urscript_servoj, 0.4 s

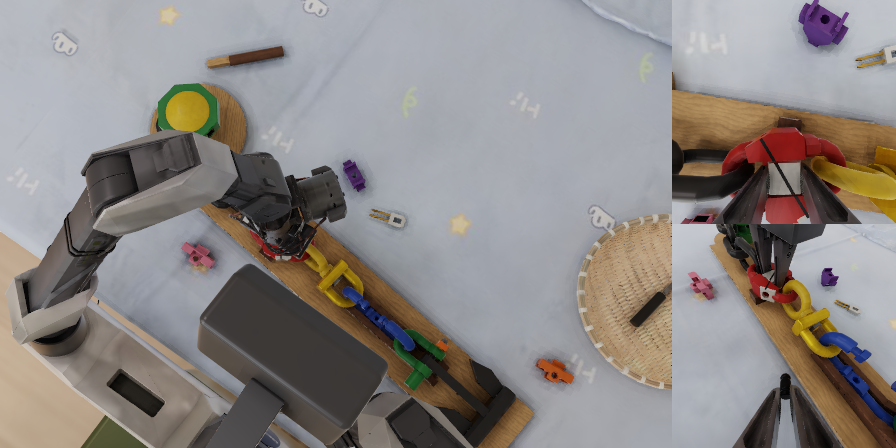R joints 71 115 -46 -12 -33 7, 176 -1 64, 38 26 -89, 76 -64 13, 10. L joints -36 113 -67 28 10 -40, 277 145 50, -1 -1 -100, 8 -100 0, 27. Camera 167 -38 1190, 15 11 -98, 58 -82 0
servoj([1.2341, 2.0150, -0.8067, -0.2030, -0.5729, 0.1183]) # right
rq_move(227) # right
servoj([-0.6264, 1.9778, -1.1724, 0.4892, 0.1820, -0.6912]) # left
rq_move(183) # left

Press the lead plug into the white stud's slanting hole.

servoj([1.3137, 2.3705, -0.6308, -1.2939, -0.8145, -0.1769]) # right
rq_move(255) # right
rq_move(255) # left
